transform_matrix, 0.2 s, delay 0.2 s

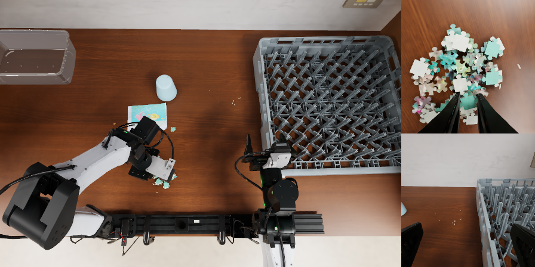R 246 -240 176, 99 5 -9, 5 -100 -2, 94. L 173 103 20, -18 -20 -96, -94 33 11, 20. Camera 32 -45 885, 30 -1 -95, 0 -100 1
right matrix: 0.090 0.047 0.995 0.246 -0.011 -0.999 0.049 -0.240 0.996 -0.015 -0.090 0.176; gripper: 0.094
left matrix: -0.301 -0.937 -0.179 0.173 -0.922 0.334 -0.197 0.103 0.245 0.106 -0.964 0.020; gripper: 0.020

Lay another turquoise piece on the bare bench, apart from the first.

right matrix: 0.090 0.048 0.995 0.246 -0.011 -0.999 0.049 -0.240 0.996 -0.016 -0.090 0.176
left matrix: -0.251 -0.962 -0.106 0.196 -0.935 0.270 -0.231 0.093 0.251 0.041 -0.967 0.052; gripper: 0.017
